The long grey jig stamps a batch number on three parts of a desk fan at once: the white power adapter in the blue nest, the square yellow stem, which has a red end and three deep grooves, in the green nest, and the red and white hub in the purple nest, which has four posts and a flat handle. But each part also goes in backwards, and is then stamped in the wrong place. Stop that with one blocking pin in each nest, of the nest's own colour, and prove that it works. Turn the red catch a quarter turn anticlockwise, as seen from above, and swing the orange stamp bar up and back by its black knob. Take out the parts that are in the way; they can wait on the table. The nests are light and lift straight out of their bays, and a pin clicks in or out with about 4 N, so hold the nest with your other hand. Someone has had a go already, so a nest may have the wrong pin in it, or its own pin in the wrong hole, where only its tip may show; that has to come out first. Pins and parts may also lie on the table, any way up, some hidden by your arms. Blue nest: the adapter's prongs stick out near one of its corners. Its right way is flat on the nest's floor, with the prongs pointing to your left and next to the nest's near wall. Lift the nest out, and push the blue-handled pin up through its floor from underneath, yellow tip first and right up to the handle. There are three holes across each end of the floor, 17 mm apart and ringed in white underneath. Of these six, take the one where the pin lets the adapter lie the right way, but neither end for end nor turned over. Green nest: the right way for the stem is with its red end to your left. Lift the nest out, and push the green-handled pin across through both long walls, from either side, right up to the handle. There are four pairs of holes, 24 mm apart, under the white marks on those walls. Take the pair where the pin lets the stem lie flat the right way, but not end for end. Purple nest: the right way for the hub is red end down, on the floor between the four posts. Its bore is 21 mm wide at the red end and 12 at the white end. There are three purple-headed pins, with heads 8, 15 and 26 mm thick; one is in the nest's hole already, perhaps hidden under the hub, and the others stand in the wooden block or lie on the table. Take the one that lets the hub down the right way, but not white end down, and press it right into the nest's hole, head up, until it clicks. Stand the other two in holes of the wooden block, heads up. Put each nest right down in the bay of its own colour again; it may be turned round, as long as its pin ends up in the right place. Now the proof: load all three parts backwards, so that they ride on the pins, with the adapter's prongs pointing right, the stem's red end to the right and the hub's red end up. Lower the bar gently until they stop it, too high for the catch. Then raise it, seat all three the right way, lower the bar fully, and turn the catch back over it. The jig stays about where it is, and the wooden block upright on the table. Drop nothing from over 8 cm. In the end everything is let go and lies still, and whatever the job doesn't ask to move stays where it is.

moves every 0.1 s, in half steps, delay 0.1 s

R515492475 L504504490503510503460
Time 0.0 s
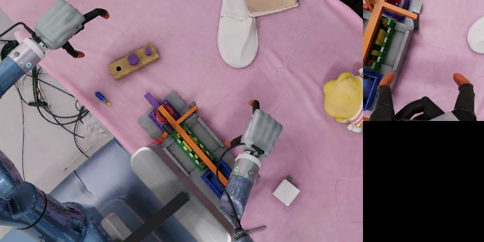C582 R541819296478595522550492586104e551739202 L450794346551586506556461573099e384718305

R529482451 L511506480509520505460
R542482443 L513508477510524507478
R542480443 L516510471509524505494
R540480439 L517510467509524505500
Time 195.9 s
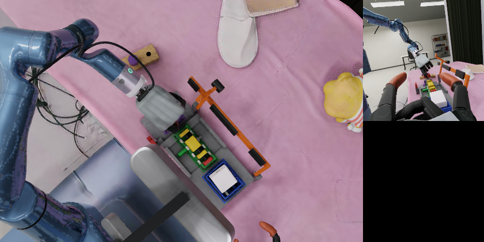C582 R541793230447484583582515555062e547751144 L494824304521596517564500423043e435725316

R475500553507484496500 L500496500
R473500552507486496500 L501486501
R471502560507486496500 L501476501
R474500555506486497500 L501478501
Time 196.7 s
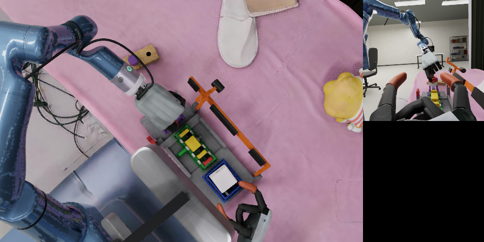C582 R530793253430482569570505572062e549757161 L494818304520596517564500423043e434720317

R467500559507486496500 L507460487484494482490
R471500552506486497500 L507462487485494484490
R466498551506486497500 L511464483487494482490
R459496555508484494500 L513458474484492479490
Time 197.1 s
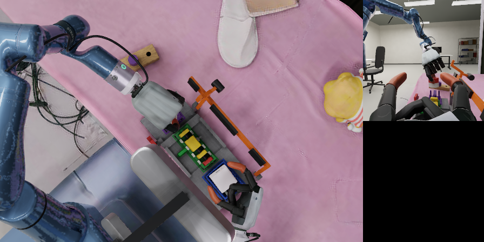C582 R525793263423481562563500578062e548760170 L495811301531595509565486426043e431721318

R462494547507486496500 L511464477484494482490
R481498523503494497500 L515460470482494481490
R495500506 L520452461478492477490
L521448454475490474490
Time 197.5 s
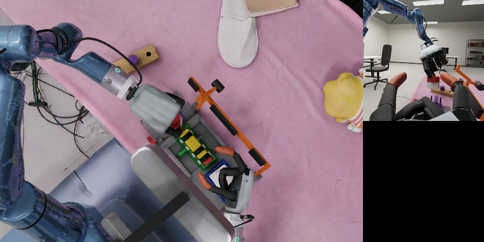C582 R520792269420481556558496581061e547761175 L498803294544590499566468432043e426724318

L521450454476490472490
L522450453476490472490
L523454455477490475490
L516470474484494485490
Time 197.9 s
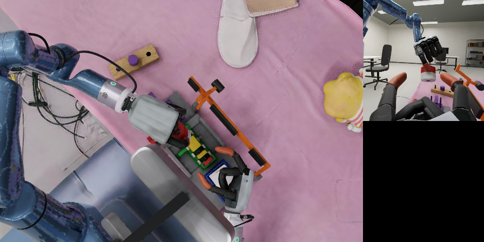C582 R520792269420481556558496581061e546761175 L503794285560579489562446443043e423731317

L515478478488494486490
L516476477487494485490
L516476474484496485490
L512480484490496488490
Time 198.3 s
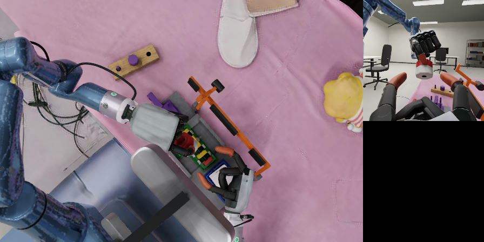C582 R520792269420481556558496581061e546761175 L506790280567572484558436450043e422737315

L512490490493496490490
L514494491493496490490
L512494493493496490490
L510494495493496490490
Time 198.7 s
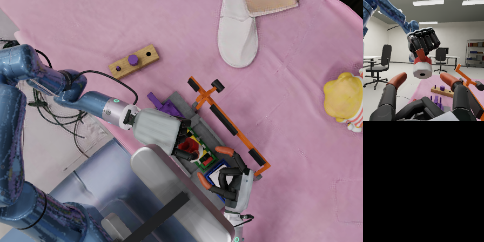C582 R520792269420481556558496581061e546761175 L508789277572568482555430454043e423742313

L510496495494496492490
L508496494493496493490
L508494494493496493490
L507494498494498495490
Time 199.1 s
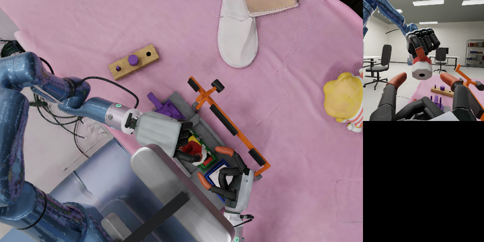C582 R520792269420481556558496581061e546761175 L510789275575563481552426458043e424746311

L504496501
L502496504
L501496501
L501496501
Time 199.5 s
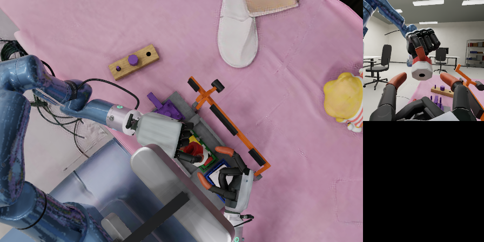C582 R520792269420481556558496581061e546761175 L510789275576562481552425459043e424748310

L500496503
L500496503
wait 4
R492498506
R482498511500498500500
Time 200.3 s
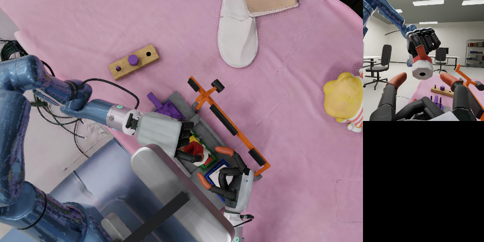C582 R520792269420482557558496581061e546762176 L510788275576562481551424460043e424748310

R476496511
R480496509
R485496508
R488498507500498500500
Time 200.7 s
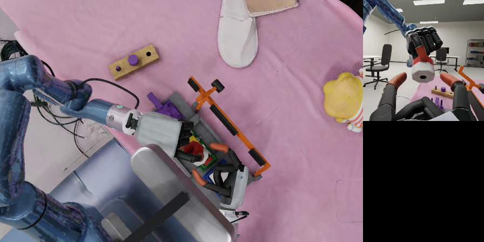C582 R516792271419481556558496582061e546762177 L510788276576562481551424460043e424748310

R488498507
R488498507
R486498506
R489498503
